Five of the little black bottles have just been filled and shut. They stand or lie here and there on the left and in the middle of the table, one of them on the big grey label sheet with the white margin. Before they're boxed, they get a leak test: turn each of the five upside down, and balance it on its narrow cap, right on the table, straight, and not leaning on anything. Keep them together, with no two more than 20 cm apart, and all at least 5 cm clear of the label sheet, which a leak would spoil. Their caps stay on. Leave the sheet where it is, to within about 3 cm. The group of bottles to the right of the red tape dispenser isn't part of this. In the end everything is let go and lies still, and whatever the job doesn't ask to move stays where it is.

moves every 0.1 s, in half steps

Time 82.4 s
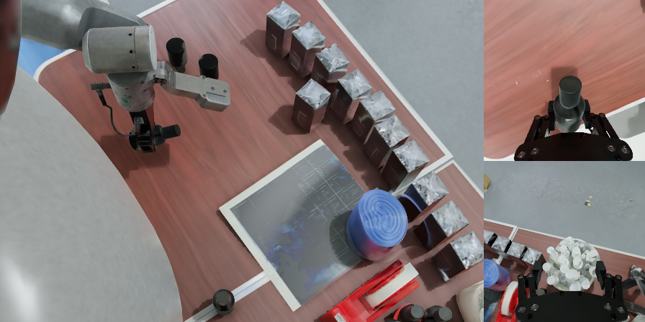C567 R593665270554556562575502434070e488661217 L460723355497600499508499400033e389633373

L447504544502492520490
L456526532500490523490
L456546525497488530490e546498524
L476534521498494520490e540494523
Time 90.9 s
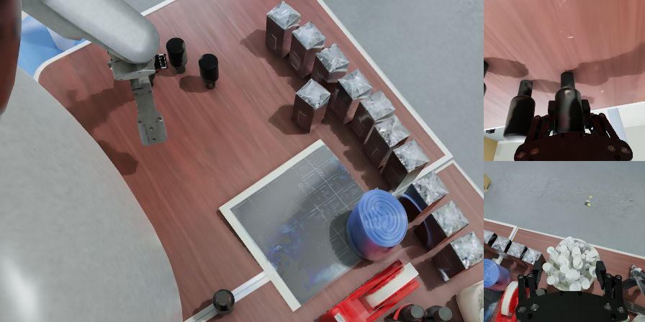C567 R593665270554556562575502434070e488661217 L455729391492591540402501478033e401621386

L497510498
L499504497
hold
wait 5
L499500497499500502517
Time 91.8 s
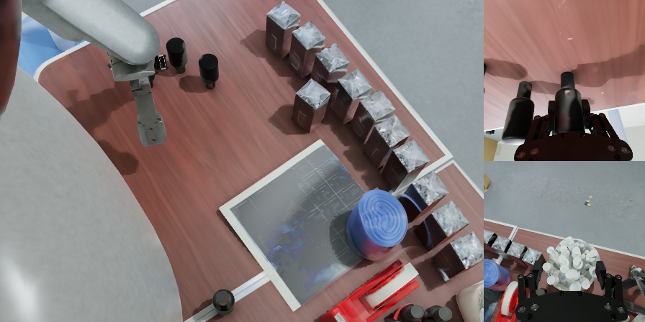C567 R593665270554556562575502434070e488661217 L455729390491591540402500478033e401621386

L499496497499500502517
L501496498500500500514
hold
hold
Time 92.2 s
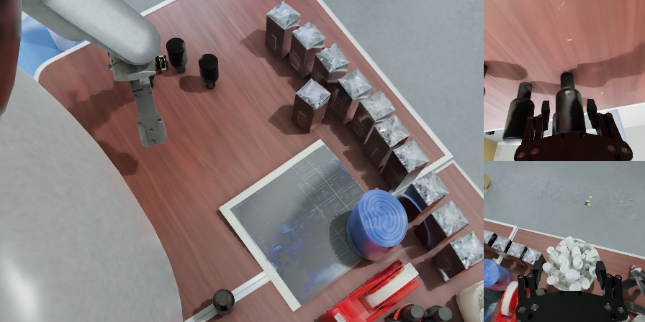C567 R593665270554556562575502434070e488661217 L455729390491591540402500479048e401621386

hold
L499476497
L501456494
L513446466495498497500
L520444440489498496500
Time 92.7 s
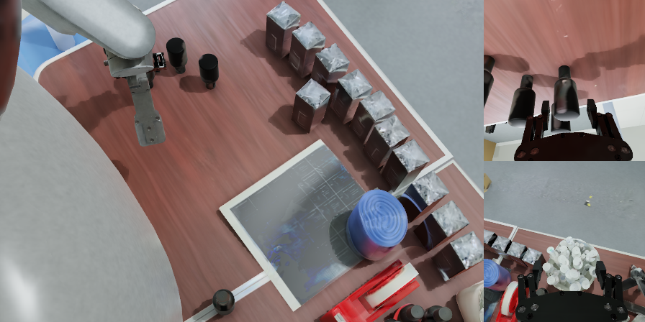C567 R593665270554556562575502434070e488661217 L456721385491592537403499478048e400618387

L528466431484498496500
L527488433482496495500
L526498430481496494500
L517500454487498495500e516496504
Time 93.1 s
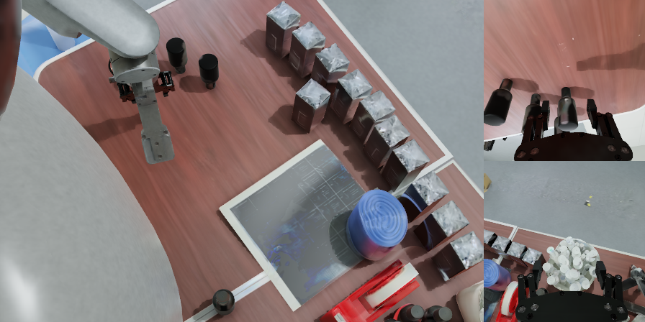C567 R593665270554556562575502434070e488661217 L460718371493597525403500475048e402619387

L518502453486498497500e518498505
L526500443482496495500
L530502432479496493500
L517504454487498495500
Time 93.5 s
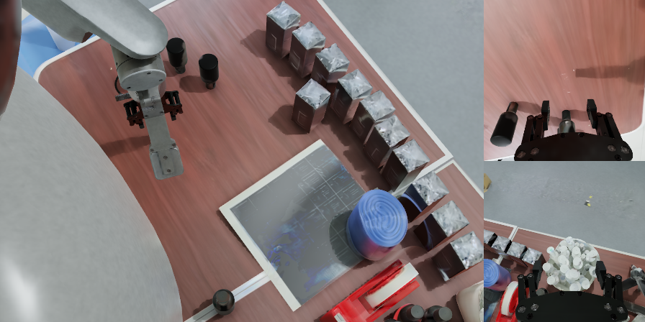C567 R593665270554556562575502434070e488661217 L464718360496599513404500472048e404620387

L516506452487498495522
L520506438482496495522
L523508428481496494514e515518495
L516506452486498497500e513510498
